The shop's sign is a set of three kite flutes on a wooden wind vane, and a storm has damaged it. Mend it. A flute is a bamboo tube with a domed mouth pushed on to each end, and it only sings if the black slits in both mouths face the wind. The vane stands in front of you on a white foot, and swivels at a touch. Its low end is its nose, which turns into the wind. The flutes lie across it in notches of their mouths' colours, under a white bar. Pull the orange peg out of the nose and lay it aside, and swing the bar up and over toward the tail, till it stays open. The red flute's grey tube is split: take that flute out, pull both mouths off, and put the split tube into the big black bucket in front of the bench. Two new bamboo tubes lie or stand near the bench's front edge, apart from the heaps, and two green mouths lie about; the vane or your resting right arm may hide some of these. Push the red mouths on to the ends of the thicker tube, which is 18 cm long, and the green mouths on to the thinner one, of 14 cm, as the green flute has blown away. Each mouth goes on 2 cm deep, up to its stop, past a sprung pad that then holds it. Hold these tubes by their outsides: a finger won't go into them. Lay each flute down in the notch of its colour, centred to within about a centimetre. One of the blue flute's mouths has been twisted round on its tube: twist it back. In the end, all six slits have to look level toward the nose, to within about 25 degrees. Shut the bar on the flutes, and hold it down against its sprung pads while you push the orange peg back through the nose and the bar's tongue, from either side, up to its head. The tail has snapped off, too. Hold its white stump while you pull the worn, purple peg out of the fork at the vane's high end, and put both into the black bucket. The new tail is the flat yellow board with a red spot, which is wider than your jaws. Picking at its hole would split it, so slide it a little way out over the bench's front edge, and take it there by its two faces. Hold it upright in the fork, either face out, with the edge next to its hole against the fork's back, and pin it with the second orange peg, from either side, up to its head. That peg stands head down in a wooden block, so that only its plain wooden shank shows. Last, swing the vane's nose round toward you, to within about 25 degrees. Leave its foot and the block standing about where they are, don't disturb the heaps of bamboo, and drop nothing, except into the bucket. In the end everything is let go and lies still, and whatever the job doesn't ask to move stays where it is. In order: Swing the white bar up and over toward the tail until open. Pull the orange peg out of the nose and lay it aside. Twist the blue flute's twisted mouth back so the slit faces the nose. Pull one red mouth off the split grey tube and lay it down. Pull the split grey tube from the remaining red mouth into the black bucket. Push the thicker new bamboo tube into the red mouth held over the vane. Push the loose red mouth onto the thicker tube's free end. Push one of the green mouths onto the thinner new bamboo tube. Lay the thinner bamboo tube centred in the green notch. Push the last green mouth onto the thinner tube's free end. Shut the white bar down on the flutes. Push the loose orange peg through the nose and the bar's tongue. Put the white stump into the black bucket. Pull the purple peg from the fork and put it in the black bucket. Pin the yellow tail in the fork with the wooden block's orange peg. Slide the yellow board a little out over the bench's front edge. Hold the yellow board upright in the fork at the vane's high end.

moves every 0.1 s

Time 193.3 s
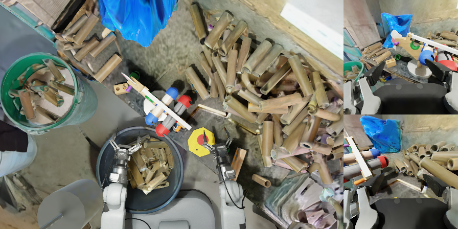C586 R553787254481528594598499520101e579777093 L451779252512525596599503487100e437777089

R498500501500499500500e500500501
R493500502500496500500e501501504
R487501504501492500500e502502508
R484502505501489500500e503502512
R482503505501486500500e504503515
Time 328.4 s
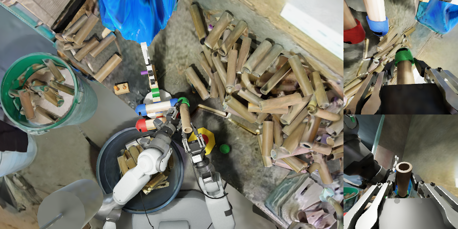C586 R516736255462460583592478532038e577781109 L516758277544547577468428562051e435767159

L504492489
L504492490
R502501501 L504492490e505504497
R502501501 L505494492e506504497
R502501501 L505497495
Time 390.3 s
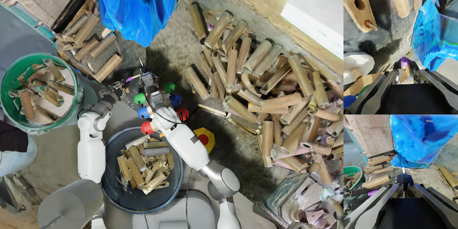C586 R465769325464538585592500539004e554740192 L449784311541552574472429565015e421756165

L496500497
L498500498
hold
L502499500
L502499500
L502499500
hold
R499495501 L494496497
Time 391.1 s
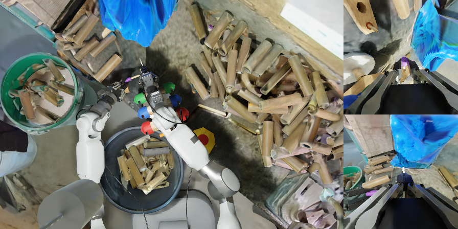C586 R465769325464538585592500539004e554740193 L448783310542552574473429565015e419756164

R499491502 L486492494
R498480504 L471486485
R497470506 L463482478
R497457505e506480511 L471485466e487513472
R497451503e508477512 L485490456501501501490e493520464
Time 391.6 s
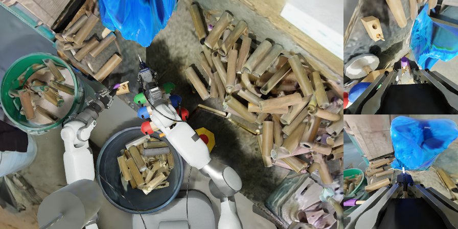C586 R465760326464539585592501539004e555735195 L436777301542553574473429565016e413757157

R498446501 L501496445501503500490
R498446500 L506499439
R503451490 L510501436500502500490e502524447
R508456480e527489504 L513502435500503500490e509523447
R513471461e541501497 L512501438501503500490
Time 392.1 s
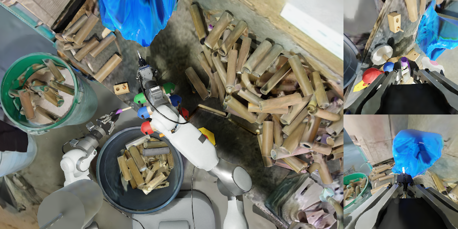C586 R469736321465539585593501538004e564729198 L441777268546552572476429567016e414769129

R516481447 L510503438
R514495437 L507512439e514513442
R515501435 L505520441500501500490e522512441
R518505435e547514479 L504529443
R519508435e548507479 L500534445
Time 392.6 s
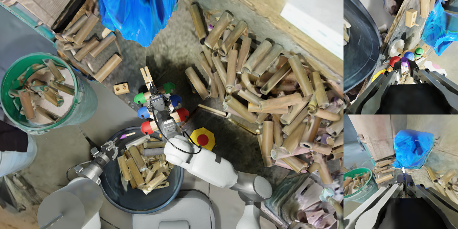C586 R479736295465539585593500538004e584737191 L444784241547551572478429566016e420774102

R518509438 L500538445
R514510439 L500538445e526491439
R510507454 L500537447e525487444
R506504468e523491492 L500534450
R503501485e517483501 L499526463
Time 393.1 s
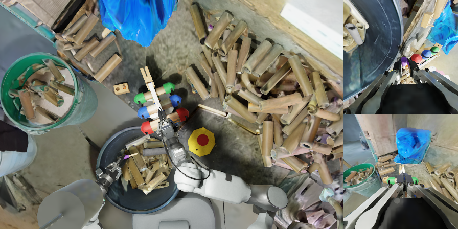C586 R488741271464538585592501539004e600740181 L446801216548551572478428566016e431769073

R501498496 L500518474
R499497500 L499508488499500500525e493489487
L499504495499500500525e489492494
L500501499500500501522
L501502499500500500507
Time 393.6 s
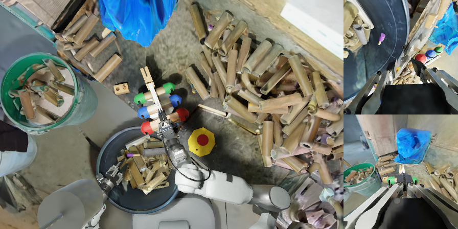C586 R488741270464538585592500539004e602737182 L445805209547552571478429567039e431765066

hold
hold
hold
hold
hold
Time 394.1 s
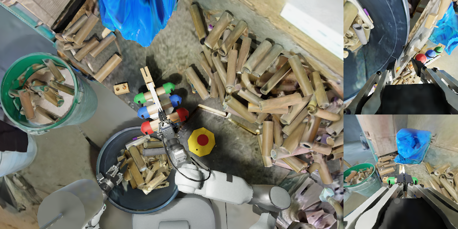C586 R488741270464538585592500539004e602738182 L446805209547552571477429567040e431765066

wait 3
R498500499500499501497e500502498
R493501496501498503497e499509495
R487503493501496505497e497518490
R481506488501494507497e494527484
R478506485502494510497e492534477
